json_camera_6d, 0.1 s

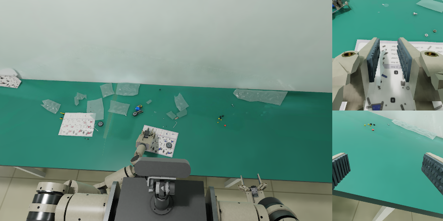R 448 350 1127, 6 -65 76, 96 -18 -23, 76. L -101 126 1331, 16 -39 91, 98 18 -10, 21. Camera 1274, 0 -48 -88
{"right": {"position": [0.448, 0.350, 1.127], "rotation": [-0.280, -0.738, -0.614, 0.958, -0.176, -0.226], "gripper": 0.076}, "left": {"position": [-0.101, 0.126, 1.331], "rotation": [0.127, -0.903, -0.411, 0.979, 0.181, -0.096], "gripper": 0.021}}

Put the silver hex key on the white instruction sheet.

{"right": {"position": [0.448, 0.350, 1.127], "rotation": [-0.280, -0.738, -0.614, 0.958, -0.176, -0.226], "gripper": 0.076}, "left": {"position": [-0.053, 0.114, 1.320], "rotation": [0.196, -0.894, -0.403, 0.949, 0.276, -0.150], "gripper": 0.021}}
